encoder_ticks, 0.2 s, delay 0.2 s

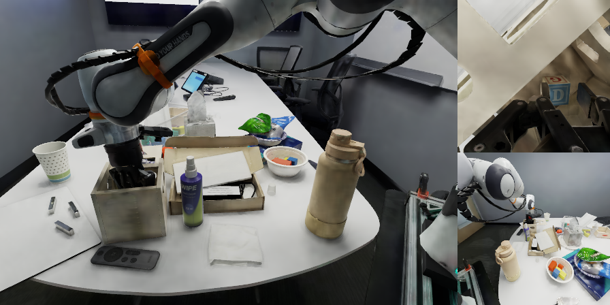R joints 12 54 16 -75 -11 119 -66, 638 291 65, -16 -2 -99, -98 -8 16, 36. Camera 189 562 449, 51 -74 -45, -82 -58 2
2188,2661,2227,1194,1919,3402,1294,36

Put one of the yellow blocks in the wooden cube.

2185,2648,2229,1183,1921,3400,1296,36
